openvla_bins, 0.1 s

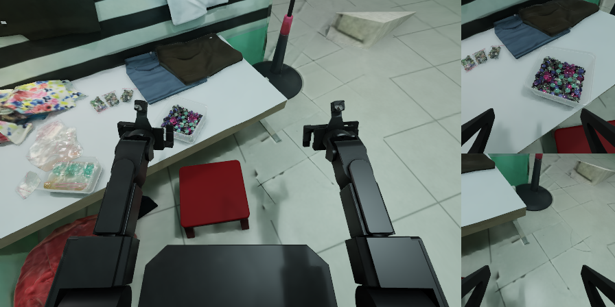R 287 -82 637, 7 -47 88, 99 -7 -12, 99. L -243 -82 636, -9 -47 88, 99 5 13, 99. Base. Camera 699, 0 -50 -86

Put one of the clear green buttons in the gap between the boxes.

128 128 128 128 128 128 253 128 128 128 128 128 128 252 132 128 128
